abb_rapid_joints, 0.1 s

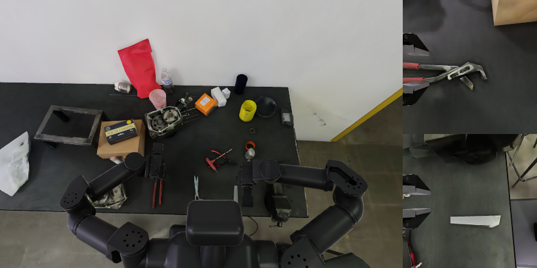R joints -97 -55 115 -133 21 -7 80, 308 -175 118, 10 -14 -99, 5 99 -13, 22. L joints -54 64 -75 -111 149 42 84, 334 272 47, -2 14 -99, 0 -99 -14, 43. Camera 61 30 1219, 41 1 -91, 2 -100 0
T_ROB_R: MoveAbsJ [-96.7,-55.4,114.8,-132.6,21.1,-7.0,79.9], vmax, fine, tool0;
T_ROB_R: g_MoveTo 21.9;
T_ROB_L: MoveAbsJ [-54.4,63.8,-75.0,-111.0,149.1,42.3,84.5], vmax, fine, tool0;
T_ROB_L: g_MoveTo 42.6;

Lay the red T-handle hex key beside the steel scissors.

T_ROB_R: MoveAbsJ [-93.4,-48.5,111.8,-125.4,15.4,4.4,78.6], vmax, fine, tool0;
T_ROB_R: g_MoveTo 21.0;
T_ROB_L: MoveAbsJ [-60.0,66.1,-76.3,-114.3,155.1,41.8,87.6], vmax, fine, tool0;
T_ROB_L: g_MoveTo 43.4;
